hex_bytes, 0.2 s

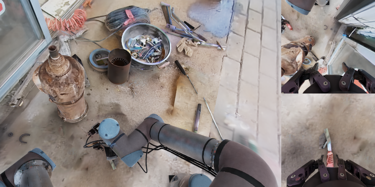R -2 977 204, 0 100 -1, -97 0 -23, 48. L -447 585 349, -2 88 47, -100 -1 -1, 88. Camera 999, 15 87 47, 99 -17 0

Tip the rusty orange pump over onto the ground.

7E781E5F68117C0820733800800800800800800000
